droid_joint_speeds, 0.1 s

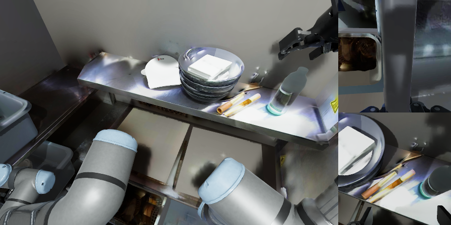R joints 45 -101 42 -52 -69 -43, 374 -356 733, 50 0 -87, 2 -100 1, 87. L joints -5 -70 -143 -52 73 283, 233 589 108, 29 5 -96, 30 94 14, 10. Camera -91 1 974, 69 0 -72, 2 -100 2

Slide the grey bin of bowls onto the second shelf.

[0.00, 0.00, 0.00, 0.00, 0.00, 0.00, 0.01, 0.00, -0.03, -0.02, 0.05, 0.00, 0.00, 1.00]
